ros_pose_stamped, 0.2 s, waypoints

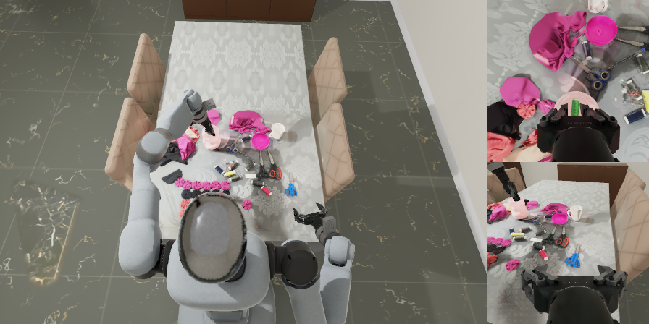R 293 -336 155, 78 22 -59, 26 -96 -2, 102. L 702 92 86, 11 -26 -96, -93 -38 0, 26. Camera -140 -50 1361, 47 -1 -88, 2 -100 2
right_pose: {position: {x: 0.2930, y: -0.3359, z: 0.1553}, orientation: {x: -0.885, y: -0.114, z: -0.447, w: 0.068}}
right_gripper: {position: 0.1018}
left_pose: {position: {x: 0.7018, y: 0.0922, z: 0.0858}, orientation: {x: 0.821, y: -0.552, z: 0.120, w: 0.081}}
left_gripper: {position: 0.0260}

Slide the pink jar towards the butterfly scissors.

left_pose: {position: {x: 0.6973, y: 0.0960, z: 0.1290}, orientation: {x: 0.820, y: -0.552, z: 0.124, w: 0.085}}
left_gripper: {position: 0.0258}
